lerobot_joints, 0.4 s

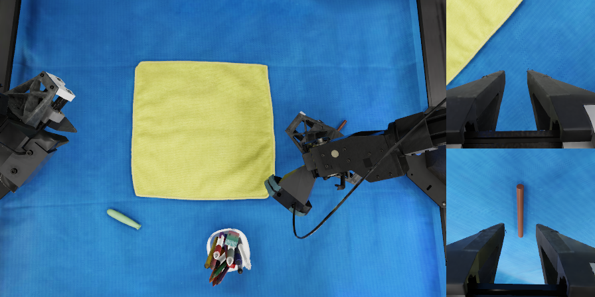R joints 9 8 35 -17 67 -32, 17 -211 48, 32 -27 -91, 63 78 -1, 26. L joints 0 -42 52 0 58 45, 0 250 168, 0 -37 -93, -70 66 -27, 17. Camera -162 4 791, 22 -1 -98, 1 -100 2
{"right_j1.pos": 9.3, "right_j2.pos": 7.5, "right_j3.pos": 35.1, "right_j4.pos": -17.1, "right_j5.pos": 67.2, "right_j6.pos": -32.3, "right_grip.pos": 38, "left_j1.pos": -0.4, "left_j2.pos": -41.5, "left_j3.pos": 51.6, "left_j4.pos": 0.1, "left_j5.pos": 57.8, "left_j6.pos": 45.2, "left_grip.pos": 25}

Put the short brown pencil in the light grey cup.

{"right_j1.pos": 9.1, "right_j2.pos": 9.7, "right_j3.pos": 36.7, "right_j4.pos": -17.8, "right_j5.pos": 63.6, "right_j6.pos": -31.3, "right_grip.pos": 38, "left_j1.pos": -0.4, "left_j2.pos": -41.5, "left_j3.pos": 51.6, "left_j4.pos": 0.1, "left_j5.pos": 57.8, "left_j6.pos": 45.2, "left_grip.pos": 26}
